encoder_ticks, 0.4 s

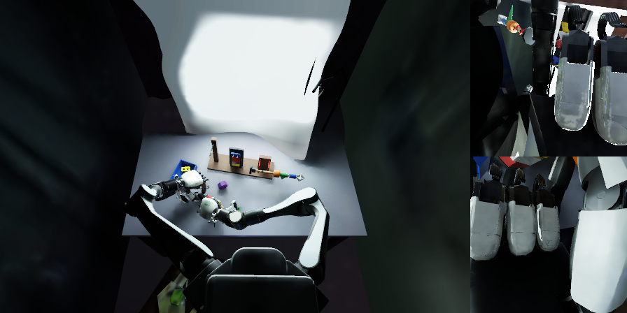R joints -31 -107 54 -99 -37 -5, 281 163 28, -15 6 -99, -39 -92 1, 11, tips 43 94 71, 45 56 76, 22 79 11, 36 77 -2, 48 76 -19. L joints 69 -60 86 31 -64 19, 364 249 25, -40 -50 -77, 75 -66 4, 24, tips 16 -98 82, 21 -47 81, 16 -73 18, 32 -72 8, 49 -71 -4. Camera -127 50 1248, 51 3 -86, 6 -100 0
1698,829,2665,920,1624,1989,11,43,94,71,45,56,76,22,79,11,36,77,-2,48,76,-19,2835,1361,3026,2402,1318,2265,24,16,-98,82,21,-47,81,16,-73,18,32,-72,8,49,-71,-4

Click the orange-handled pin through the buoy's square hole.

1698,815,2668,918,1585,1998,0,43,95,71,45,55,76,22,79,11,36,77,-2,48,77,-19,2828,1364,3023,2411,1327,2263,10,17,-98,82,21,-47,81,16,-73,18,32,-72,8,49,-71,-4
